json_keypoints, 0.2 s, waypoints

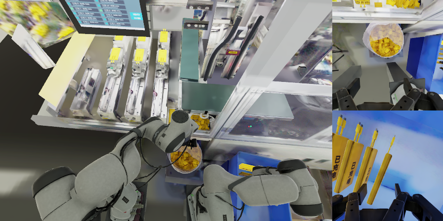R 71 -675 -200, 5 -2 -100, -98 -18 -4, 60. L 238 -92 280, -2 -14 -99, -5 -99 14, 88. Camera -86 3 1206, 52 2 -85, 6 -100 2
{"right": {"points": [65.9, -673.0, -79.8, 110.7, -668.0, -197.9, 32.2, -682.3, -201.3]}, "left": {"points": [240.3, -75.2, 398.7, 235.6, -145.7, 287.7, 241.3, -39.1, 272.2]}}

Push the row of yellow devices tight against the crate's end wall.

{"right": {"points": [43.1, -663.3, -64.2, 91.5, -642.3, -180.1, 20.0, -687.8, -187.0]}, "left": {"points": [240.4, -75.4, 398.8, 235.7, -145.7, 287.7, 241.3, -39.1, 272.4]}}
